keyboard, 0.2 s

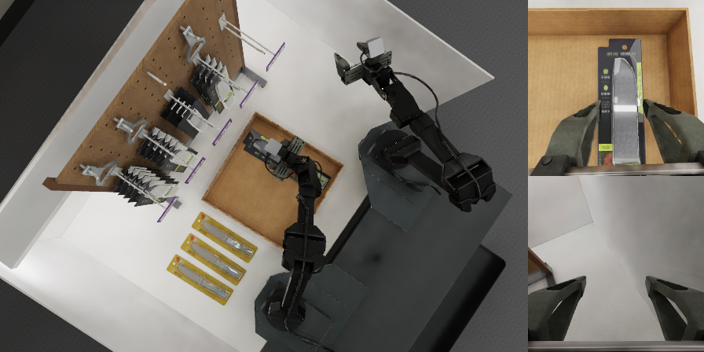R 249 1164 421, -41 56 72, 89 9 44, 68. L 42 1378 143, -43 86 27, 51 -1 86, 53. Camera 1436, 0 100 5, 100 0 0

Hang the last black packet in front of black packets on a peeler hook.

L> d2 f3 k1
